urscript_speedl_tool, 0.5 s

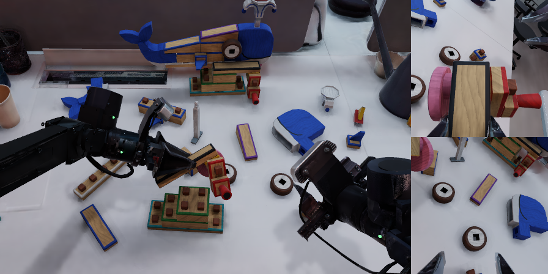R 189 529 345, -37 53 76, 71 -36 60, 40. L -27 548 401, 94 35 2, 21 -53 -82, 31. Camera 707, 1 77 64, 100 -1 0

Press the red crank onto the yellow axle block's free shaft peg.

speedl(in_tool([-0.086, 0.089, -0.049, -0.15, -0.38, 0.57]), a=5) # right
rq_move(140) # right
speedl(in_tool([-0.018, 0.072, 0.057, 0.06, -0.39, 0.57]), a=5) # left
rq_move(203) # left
